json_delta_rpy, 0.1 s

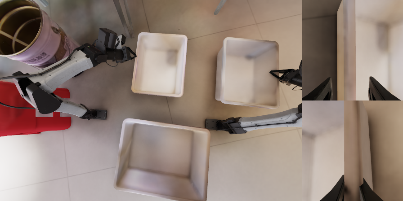R 345 -691 117, 61 45 -65, -4 -80 -60, 16. L 381 170 150, 40 -51 -76, -1 -83 55, 45. Camera 55 -1 715, 11 5 -99, 8 -100 -4

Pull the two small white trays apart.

{"right": {"position": {"x": 0.0, "y": -0.3, "z": 0.6}, "rotation": {"roll": -0.2, "pitch": 0.0, "yaw": -0.1}, "grip": 0.00}, "left": {"grip": 0.47}}
